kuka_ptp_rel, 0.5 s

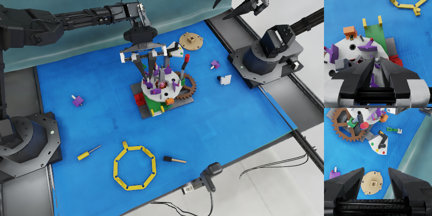R joints -17 -47 37 0 62 -56, 72 -239 297, 17 56 -81, 74 47 49, 39. L joints 21 35 -16 -38 96 127, 39 22 136, -70 11 -70, 19 98 -3, 7. Camera -331 135 646, 42 -20 -89, -39 -92 2

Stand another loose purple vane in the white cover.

R: GRIP(40.2)
L: PTP_REL {A1 0.51, A2 1.29, A3 0.17, A4 -0.97, A5 -0.34, A6 0.75}
L: GRIP(0.0)
